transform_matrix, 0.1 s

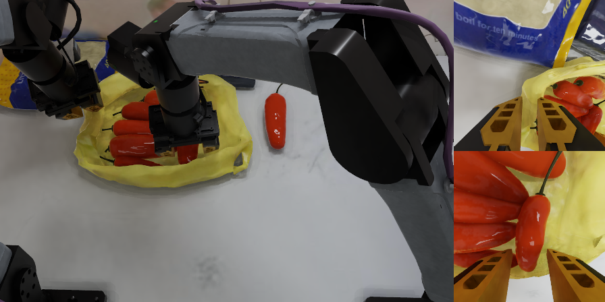R 265 81 41, 5 0 -100, 15 -99 1, 46. L 332 265 62, 24 -5 -97, 34 -93 13, 16. Camera -81 5 570, 54 2 -84, 2 -100 -1
right matrix: 0.986 0.155 0.054 0.265 0.155 -0.988 0.002 0.081 0.054 0.006 -0.999 0.041; gripper: 0.046
left matrix: 0.909 0.343 0.238 0.332 0.365 -0.930 -0.052 0.265 0.204 0.134 -0.970 0.062; gripper: 0.016

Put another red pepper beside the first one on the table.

right matrix: 0.987 0.155 0.040 0.268 0.155 -0.988 -0.006 0.080 0.039 0.012 -0.999 0.023
left gripper: 0.009
